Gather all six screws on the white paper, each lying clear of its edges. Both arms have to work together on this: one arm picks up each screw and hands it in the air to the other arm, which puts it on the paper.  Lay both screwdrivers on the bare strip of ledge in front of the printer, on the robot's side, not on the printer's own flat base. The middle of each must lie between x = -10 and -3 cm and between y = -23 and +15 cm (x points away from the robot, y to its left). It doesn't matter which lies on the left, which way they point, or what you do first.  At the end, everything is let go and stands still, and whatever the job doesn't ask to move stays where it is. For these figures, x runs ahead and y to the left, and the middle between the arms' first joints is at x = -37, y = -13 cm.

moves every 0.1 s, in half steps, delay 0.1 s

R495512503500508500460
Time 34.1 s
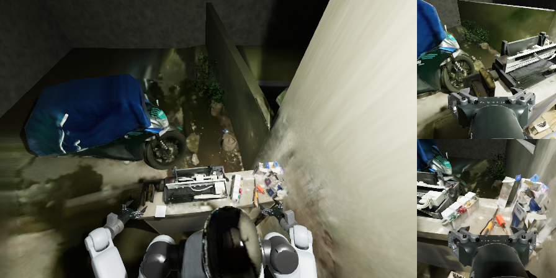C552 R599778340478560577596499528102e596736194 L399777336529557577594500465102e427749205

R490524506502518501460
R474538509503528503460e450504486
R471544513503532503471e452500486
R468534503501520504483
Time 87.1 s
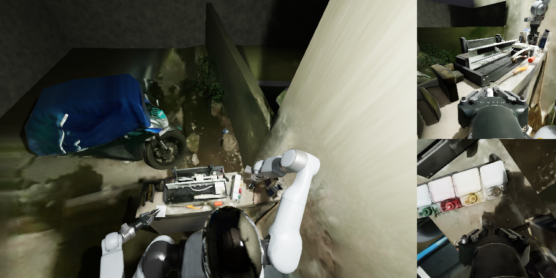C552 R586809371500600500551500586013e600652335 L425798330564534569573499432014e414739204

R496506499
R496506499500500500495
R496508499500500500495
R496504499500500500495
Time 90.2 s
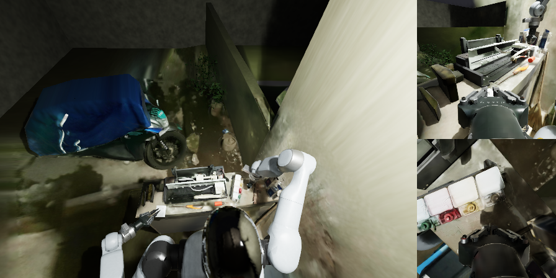C552 R582810372500600500559500581004e597652337 L425798330564534569573499432014e414739204

hold
hold
R502502501500500500507
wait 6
R502494501
R502486501
R495466496500498500500
R488448490499494502500
R478438483499490504500 L510498501499502502500
R474436480499490504500 L518494501499506502500
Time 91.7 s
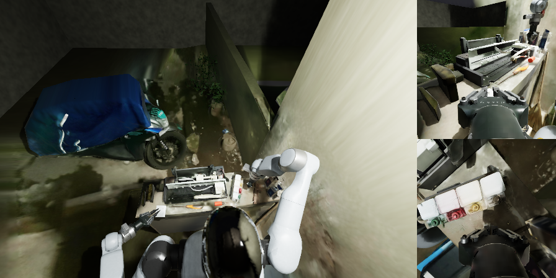C552 R580803371499600500556501583005e597647334 L425798330564534568573499432014e414739204

R471436477498488506500 L543490504499512502500
R469436477500488506500 L561490505499516502500
R462448473500486506500 L573484508499518504500
R453462466500482508500 L572482510499518504500
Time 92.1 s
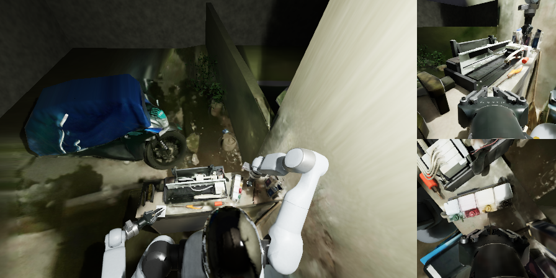C552 R575791367496600499549503587005e597638328 L433796331569536563567500426014e412738205

R445478460499478510500 L576480511499518504500
R440486456501476511500 L576484509499518504500
R438492454501476511500 L576482509499518502500
R438492454499478510500 L574482508499518502500
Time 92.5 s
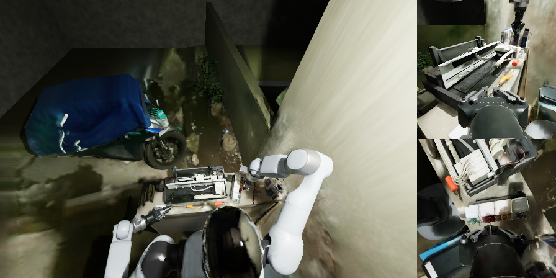C552 R565787360489599499535505593005e597633324 L448793333576538553557501418014e409738208

R438492454499478510500 L573482508499518504500
R438492456501476511500e514500496 L573482508499520504500
R437494459501476511500e515506500 L574482508499520504500
R434496463501478511500 L574482508499518504500
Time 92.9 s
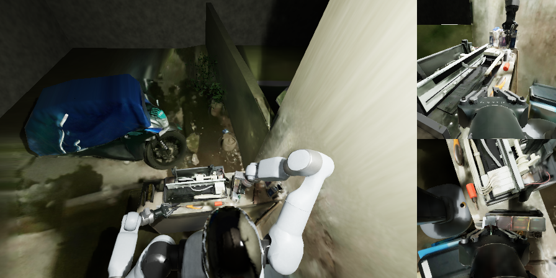C552 R553786351483599497519506598005e597633324 L462789335581540543546501411014e404740215

R430502470501480511500 L574482508499518502500
R427506478502482509500 L573482508499518502500
R428510484502482509500 L573484508499518504500
R428510484502482509500e495530526 L573482508499518504500
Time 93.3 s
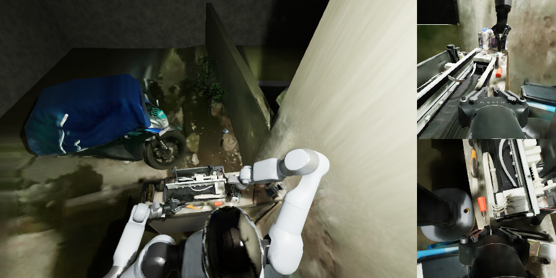C552 R539787347477597496506505600005e595635326 L476785337585543532535501406014e400742224

R429510486502482509500e501534527 L573484508499518504500
R425508487502482509500 L573486508499518504500
R428508490504484509500 L569498507499514502500
R434508490504484509500e494532523 L560506507500508500500
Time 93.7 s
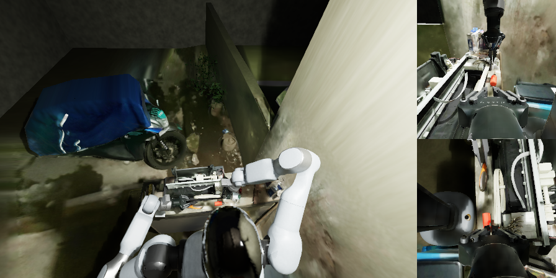C552 R527789344473596495495504600005e593640331 L489783338587545522525500403014e398746236

R457506492501490504500e509532519 L542510506498504499500
R462504494501492504500 L531514507
R466502497501492504500 L527518508
R471502494501494504500 L528518504
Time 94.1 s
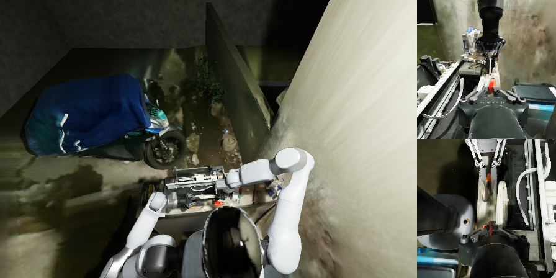C552 R517790343469595494486502599005e592645335 L498784340587545518520500402014e400750242

R476500497501494502500e516526511 L522514504
R480502497e523530508 L515512504
R482500497499498504500 L512512503
R486500498 L510510503
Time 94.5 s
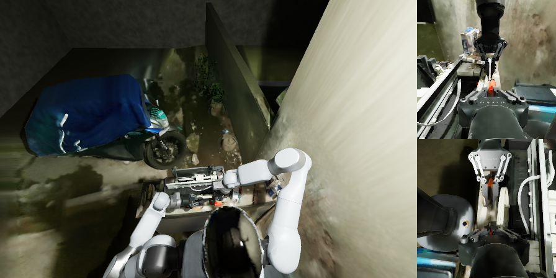C552 R512791342468595494482501598005e593650337 L503786340587545518520500402014e402752244

R488500499499498502500 L510510503
R487500496499496502500e509516505 L510510503
R488500497e513518504 L512510503
R490498499 L510508503
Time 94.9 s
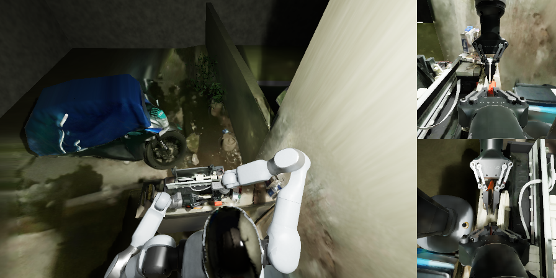C552 R510791341467594493480500598005e593652338 L505787341587545518520500402014e403753245

R494498500 L504506501
L502506501
L500506500
L500504500
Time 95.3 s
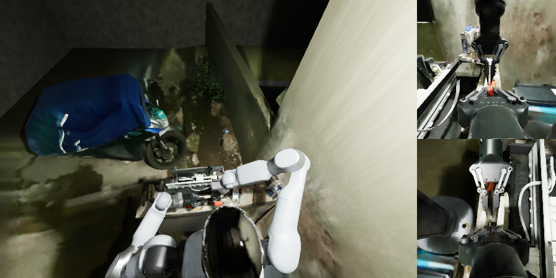C552 R509791341467594493480500598005e594653338 L506788341587545518520500402014e404754245

L500504500
L500504500
L500504500
L500504500
L500504500
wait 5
L506504502
L510508503
L508504502
L505504504
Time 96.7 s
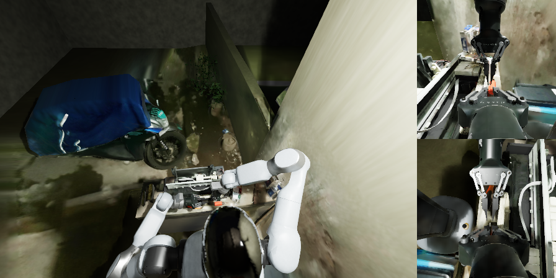C552 R509791341467594493480500598005e594653338 L507789341587545518521500402014e405755245

L507504504
L508504502
L506502502502500501495
L501500502502500501495
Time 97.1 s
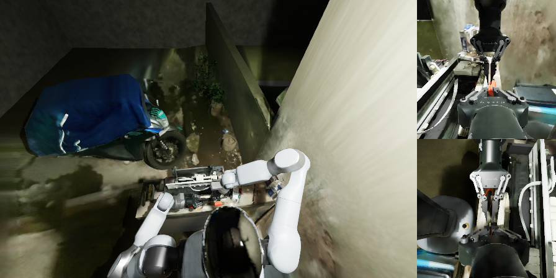C552 R509791341467594493480500598005e594653338 L508790341587545518521500402013e405755245

L504496501500500500495
L506496502
L506494502501502498495
L501494502502502499495
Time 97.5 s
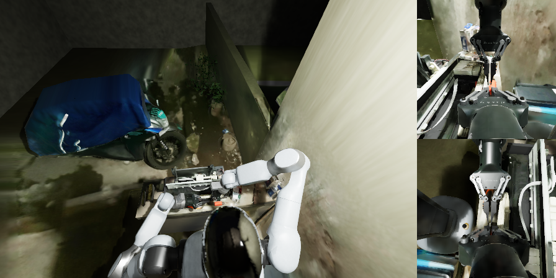C552 R509791341467594493480500598005e594653338 L509790341587546518521500402006e406756246

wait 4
L500498500500500500507
hold
hold
hold
R500500500502498501514
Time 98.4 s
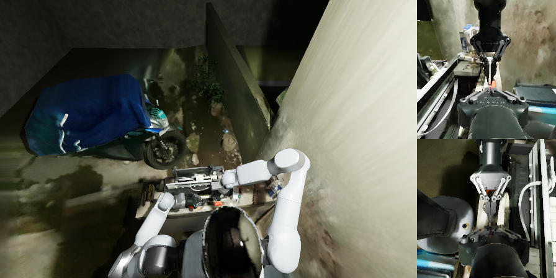C552 R509791341467594493480500598005e594653338 L509790342587545518520500402002e406756246

R500500500502498501509
R501500498500500500505
hold
hold
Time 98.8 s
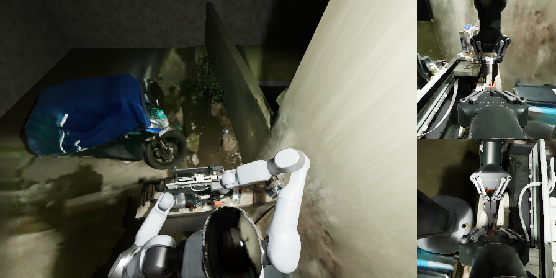C552 R509791341467594493479500598013e594653338 L509790342587545518520500402002e405755246

hold
R510498501500504500500 L488492499
R520498503500508500500 L474486495
R543494508499518498500 L453486491500496500500
R560492509497526495500 L441488488501492498500
R570490511497530495500 L430498489501488498500
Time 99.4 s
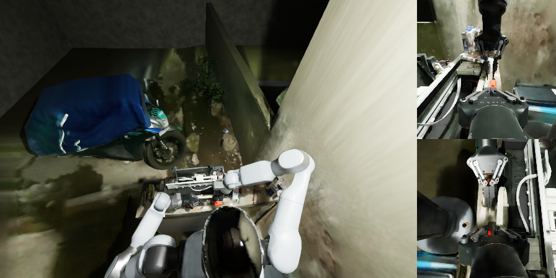C552 R514790343467594495488501599013e599652336 L502787341587545520522500402002e403752242

R572490510497530495500 L428506490501484498500
R574488510497530495500e531464463 L427512492502482499500
R572488510497530495500e520458464 L427512492502482499500
R575488513500530494500 L427510492501482498500
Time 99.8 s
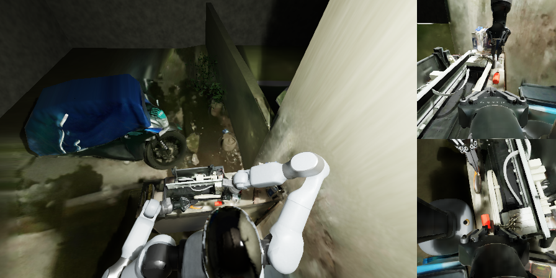C552 R527788344470595499508503600013e607648330 L490788339586543528531501405002e401747231

R574490510500530494500 L425512493501482496500
R572490510498532493500e525472463 L425514493501482496500
R569490513497532495500e514468464 L424516491499482498500
R570494526501530496500 L426514492501482498500
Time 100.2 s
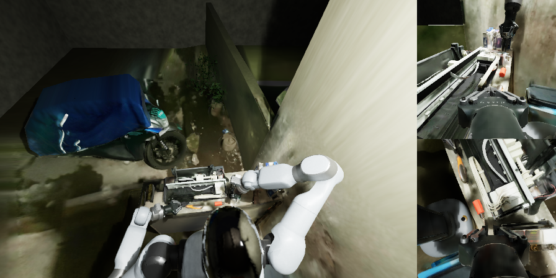C552 R543786347475597505532504595013e613642322 L473789338582540540543501410002e403742219

R568498532501532498500 L424514491501482498500e529494456
R564502539501534498500e512488480 L424514489501482496500e530496461
R562504546502534499500e501486488 L424514491501480496500
R563504549503534497500 L424516491499480498500
